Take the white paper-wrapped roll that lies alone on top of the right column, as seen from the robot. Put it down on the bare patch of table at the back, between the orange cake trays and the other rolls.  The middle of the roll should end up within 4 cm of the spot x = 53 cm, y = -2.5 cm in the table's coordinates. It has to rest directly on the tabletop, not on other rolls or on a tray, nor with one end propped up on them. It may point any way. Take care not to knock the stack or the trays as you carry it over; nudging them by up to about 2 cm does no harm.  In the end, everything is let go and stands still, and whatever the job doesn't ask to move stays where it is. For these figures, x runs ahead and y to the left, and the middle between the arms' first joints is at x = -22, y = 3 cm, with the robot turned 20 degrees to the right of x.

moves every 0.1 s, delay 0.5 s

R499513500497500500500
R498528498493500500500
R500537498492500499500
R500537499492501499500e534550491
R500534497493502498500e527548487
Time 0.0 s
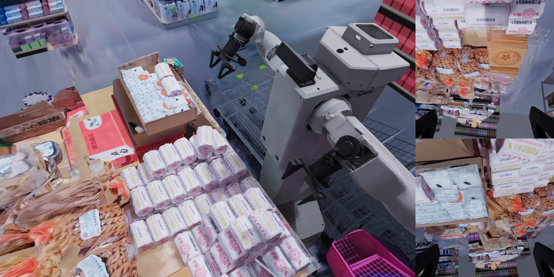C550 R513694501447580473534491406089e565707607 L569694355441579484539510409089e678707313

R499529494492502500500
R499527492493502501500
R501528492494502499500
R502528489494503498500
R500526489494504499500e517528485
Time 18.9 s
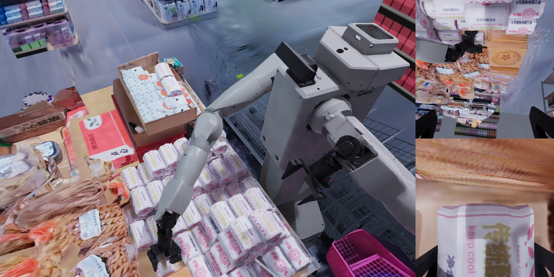C550 R460814332495580440418462456081e509738458 L569694355441579484539510409090e678707313

R505506501
R505506501
R504505501
R503505501
R504505501
R504504501
R504504501
R504505501e504505499
R503505501e504505499
R503505501
R504505502501500499514
R504505501501500499510
R503505502501500499509
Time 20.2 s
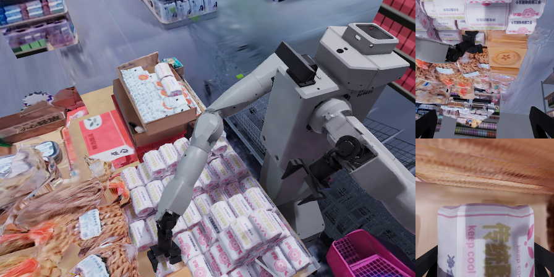C550 R460814331495580440419462456081e509738457 L569694355441579484539510409090e678707313

R504506502
R503505502
R503505502
R503505503
R505500504502500498500
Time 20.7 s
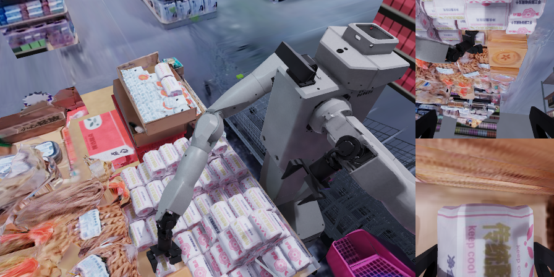C550 R460814331495580440419461456087e510739457 L569694355441579484539510409090e678707313

R506494505503500497500
R505482505503500496500
R501473508504500495500
R499463508505501493500
R498458508506501491500
R498457505505501491500
R497460504505501492500
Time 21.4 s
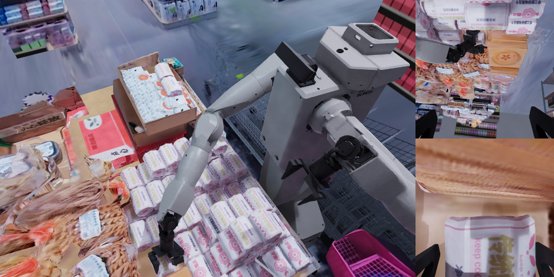C550 R463812330497580440418464455088e509738457 L569694355441579484539510409090e678707313

R498479504504501495500
R498496503502500498500
R501506504
R502511506
R503509504
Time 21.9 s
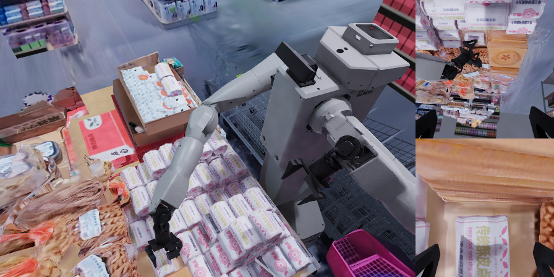C550 R464793332508584446414478453089e503730459 L569694355441579484539510409090e678707313

R503508504
R503507504
R503507504
R503508504
R503507504
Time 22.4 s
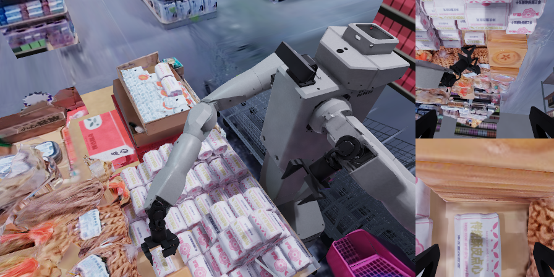C550 R462787332510584447414481453089e501726459 L569694355441579484539510409090e678707313

R502506503
R502504502
R501502501
R501502501
R501502501
R501502502
R500502502
R500502501
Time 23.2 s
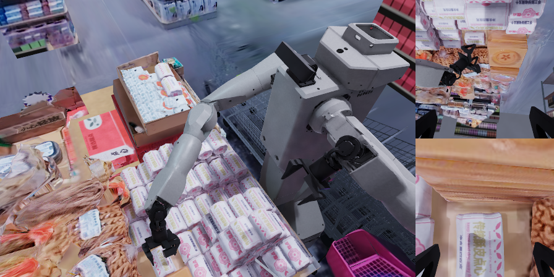C550 R463788332510585448414481453089e502726459 L569694355441579484539510409090e678707313

R501502501
R501502501
R501502501
R501502501
R500502501
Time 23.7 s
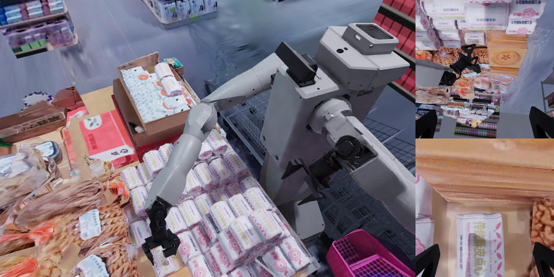C550 R463788332510585448414481453089e502726459 L569694355441579484539510409090e678707313

R500502501
hold
hold
hold
hold
